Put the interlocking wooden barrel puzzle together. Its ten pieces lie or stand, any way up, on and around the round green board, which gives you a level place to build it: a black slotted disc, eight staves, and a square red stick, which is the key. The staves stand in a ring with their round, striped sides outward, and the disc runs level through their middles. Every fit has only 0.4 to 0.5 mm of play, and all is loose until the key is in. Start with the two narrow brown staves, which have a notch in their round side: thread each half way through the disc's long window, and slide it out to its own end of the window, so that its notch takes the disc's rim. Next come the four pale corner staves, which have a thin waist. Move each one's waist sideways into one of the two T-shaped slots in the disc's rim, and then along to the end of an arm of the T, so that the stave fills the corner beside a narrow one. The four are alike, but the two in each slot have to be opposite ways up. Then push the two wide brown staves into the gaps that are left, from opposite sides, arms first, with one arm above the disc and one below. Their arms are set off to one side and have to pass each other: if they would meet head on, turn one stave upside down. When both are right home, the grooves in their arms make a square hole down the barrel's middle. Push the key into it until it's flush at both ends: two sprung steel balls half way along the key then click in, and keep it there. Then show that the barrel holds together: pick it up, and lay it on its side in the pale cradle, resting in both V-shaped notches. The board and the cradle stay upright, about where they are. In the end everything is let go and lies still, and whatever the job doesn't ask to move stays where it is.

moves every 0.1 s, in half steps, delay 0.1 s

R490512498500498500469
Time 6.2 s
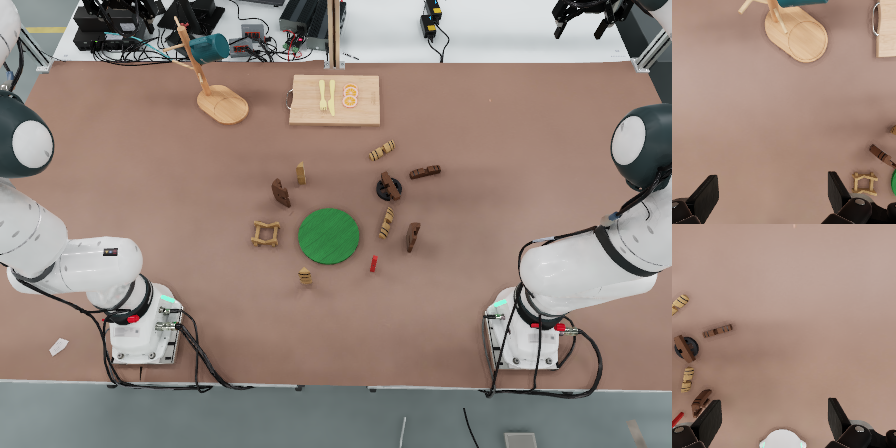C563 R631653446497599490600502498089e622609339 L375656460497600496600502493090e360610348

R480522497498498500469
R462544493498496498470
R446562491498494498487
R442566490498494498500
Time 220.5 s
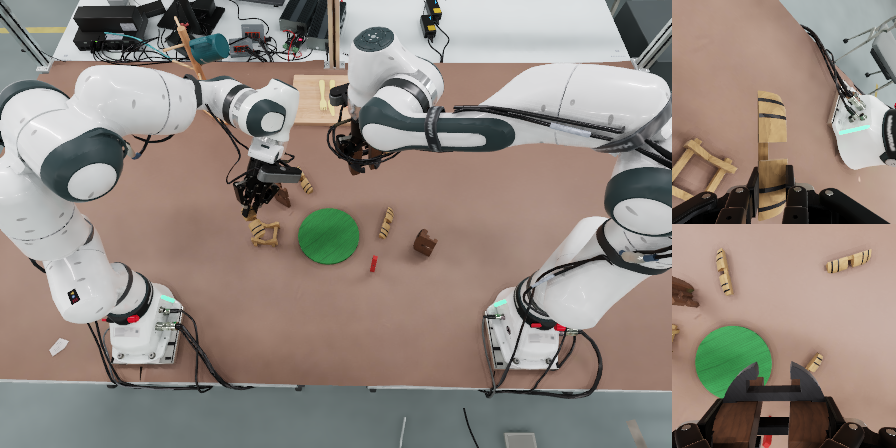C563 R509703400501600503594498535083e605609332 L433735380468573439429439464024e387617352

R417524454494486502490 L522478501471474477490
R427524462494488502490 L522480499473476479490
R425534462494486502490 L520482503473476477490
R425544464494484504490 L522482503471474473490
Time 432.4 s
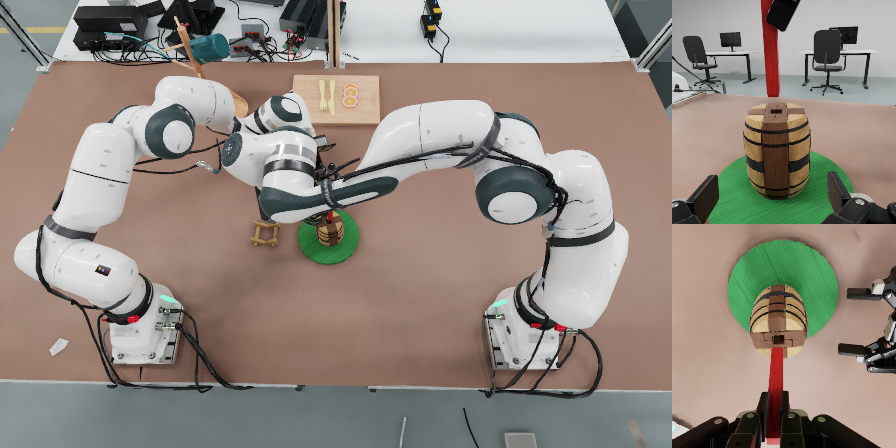C563 R487725381548587513475499597014e566635348 L483756398527524407404500472090e391670400

R494506494498492498490
R494504496498494498490
R494504496
R496502498
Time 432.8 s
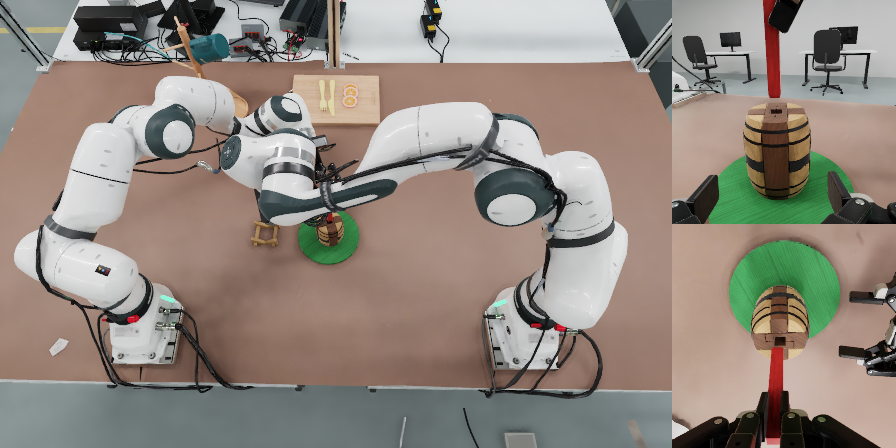C563 R487726380548586514473500596014e566635348 L483756398527524407404500472090e391670400

hold
hold
hold
hold
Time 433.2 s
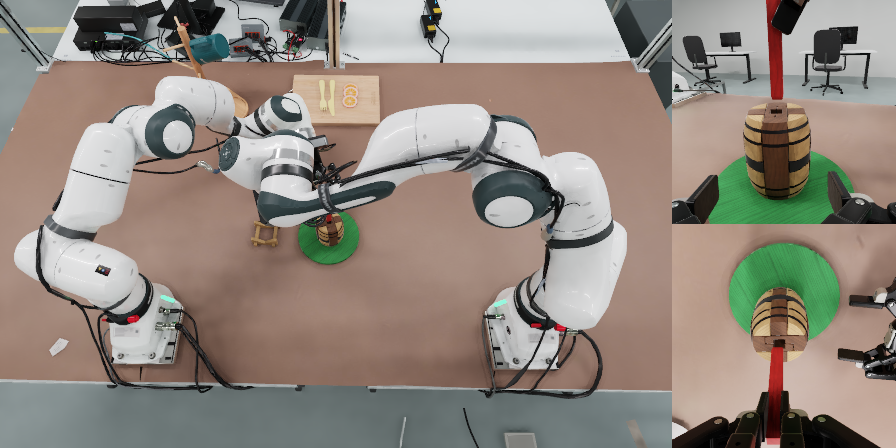C563 R486726380548586514472500596014e565636348 L483756398527524407404500472090e391670400

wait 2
R502500496
R502500496
R502500496
R502502498
R502504498
R502510500
R502514500
R502514502500500500490
R502514502
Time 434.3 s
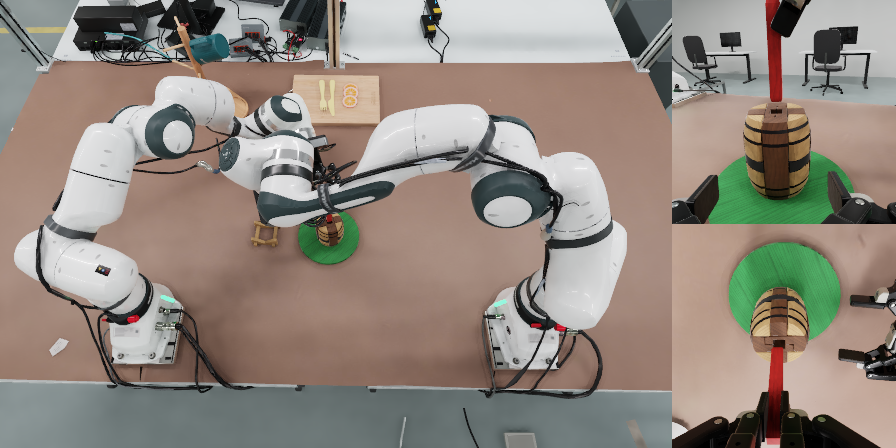C563 R487727380549586514472501596014e565636348 L483756398527524407404500472090e391670400

R500510504
R500506504
R500504504
R498502504
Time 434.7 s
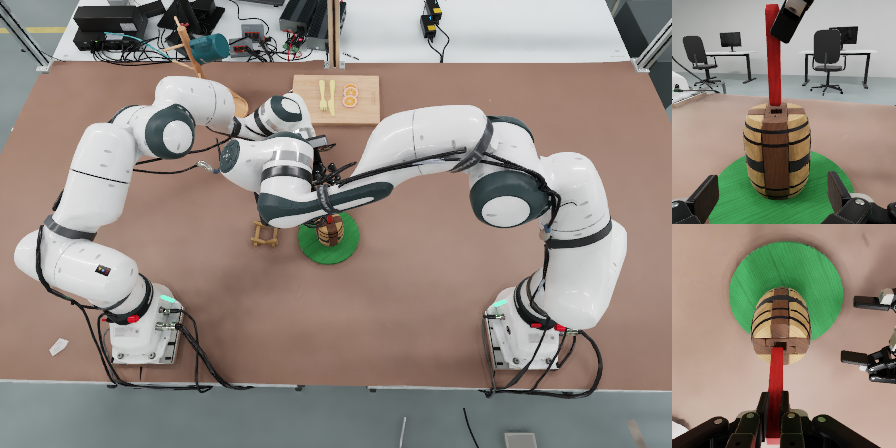C563 R487728380549586513472501596014e565636348 L483756398527524407404500472090e391670400

R498502504
R498502504
R500502504
R502502504
R502502502
R504502502
